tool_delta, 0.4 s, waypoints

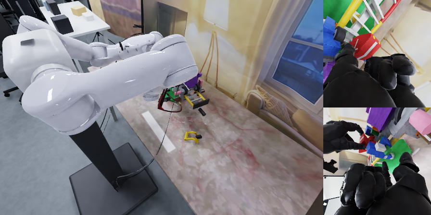R 35 603 710, 71 68 17, 22 1 -98, 40, tips -22 -126 181, -18 -178 185, -18 -134 104, -4 -136 98, 14 -135 95. L 117 552 813, 10 98 -19, 91 -1 41, 41, tips 3 127 198, 5 180 186, 1 131 108, 14 131 99, 30 132 94. Camera 773, 0 75 66, 100 0 0

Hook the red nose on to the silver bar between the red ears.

R500500500500500500503t500500500i500500500l500500500 L513500505499467499487t500500500i500500500
